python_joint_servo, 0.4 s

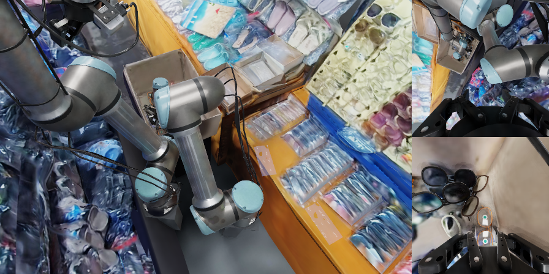R joints 120 -47 96 -132 -78 7, 440 293 -78, -20 12 -97, -37 91 19, 44. L joints -6 -113 32 21 -76 -164, 212 305 678, 28 47 -83, -89 45 -5, 88. Camera -251 -60 1032, 51 6 -86, 12 -99 0
right.servo_j([2.097, -0.824, 1.667, -2.302, -1.368, 0.121])
right.gripper.move(0.044)
left.servo_j([-0.109, -1.966, 0.559, 0.375, -1.331, -2.859])
left.gripper.move(0.088)

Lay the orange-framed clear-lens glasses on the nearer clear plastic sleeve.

right.servo_j([2.099, -0.820, 1.665, -2.302, -1.370, 0.122])
right.gripper.move(0.004)
